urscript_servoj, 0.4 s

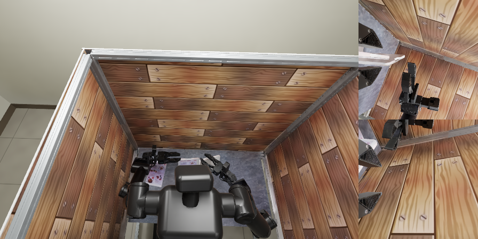R joints 18 -35 19 -94 -27 -20 28, 373 -125 284, 66 73 -15, 73 -68 -10, 43. L joints -12 22 -22 -59 27 -13 -76, 380 56 252, 10 -99 -7, -95 -12 30, 33. Camera -107 47 1630, 51 1 -86, 3 -100 1
servoj([0.3226, -0.6146, 0.3233, -1.6446, -0.4644, -0.3559, 0.4964]) # right
rq_move(149) # right
servoj([-0.2130, 0.3771, -0.3823, -1.0243, 0.4648, -0.2203, -1.3350]) # left
rq_move(174) # left

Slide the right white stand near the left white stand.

servoj([0.1823, -0.7451, 0.3300, -1.6188, -0.4496, -0.2202, 0.6336]) # right
rq_move(146) # right
servoj([-0.1696, 0.4989, -0.3695, -1.1915, 0.4213, -0.0092, -1.1804]) # left
rq_move(171) # left
